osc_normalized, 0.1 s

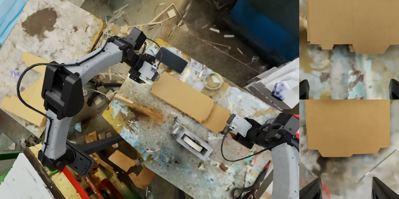R 457 -273 61, 0 36 -93, 100 -3 -1, 55. L 483 184 73, 1 -41 -91, -100 2 -3, 88. Camera 361 -26 807, 2 19 -98, 51 -85 -15

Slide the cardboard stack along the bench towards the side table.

[0.000, 0.000, 0.000, 0.000, 0.000, 0.000, -0.13, 0.000, 0.000, 0.000, 0.003, -0.003, 0.001, -0.78]
